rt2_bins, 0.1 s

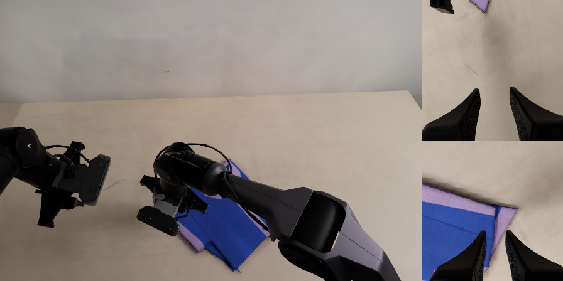R 301 108 57, 9 11 -99, 43 89 14, 24. L 285 290 173, 18 -6 -98, -96 21 -19, 38. Camera 9 28 704, 60 -3 -80, -5 -100 0

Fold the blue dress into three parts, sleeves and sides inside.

0 128 128 125 127 129 128 193 128 128 128 128 128 128 159
